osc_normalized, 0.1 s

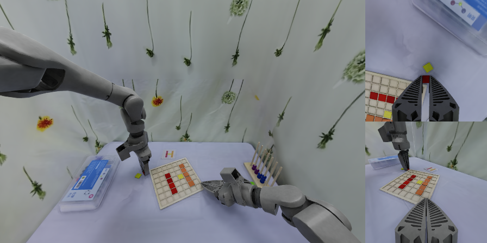R 273 -69 21, 57 60 -57, 73 -69 0, 0. L 357 224 15, 0 0 -100, 79 61 0, 22. Base. Camera -120 25 590, 87 0 -50, 0 -100 -1

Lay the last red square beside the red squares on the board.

[0.004, 0.000, 0.000, 0.000, 0.000, 0.000, 1.00, 0.000, 0.000, 0.000, 0.000, 0.000, 0.000, 0.68, 0.000, 0.000, 0.000]
